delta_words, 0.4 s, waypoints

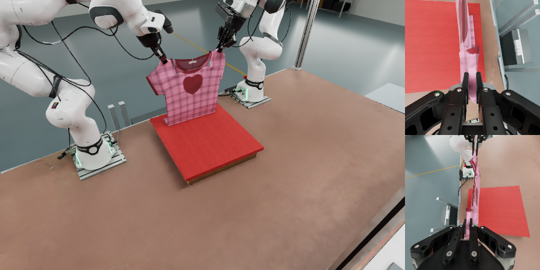R -168 419 984, 29 87 41, 51 22 -83, 12. L 79 418 1112, -47 88 -1, -39 -20 90, 12. Camera 878, 0 65 76, 100 0 0

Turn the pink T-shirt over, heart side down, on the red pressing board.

R right 63 down 101 near 113 tipaway 12 ccw 5 tipleft 7 close 12 L right 50 down 101 near 117 tipaway 14 cw 3 tipleft 8 close 12
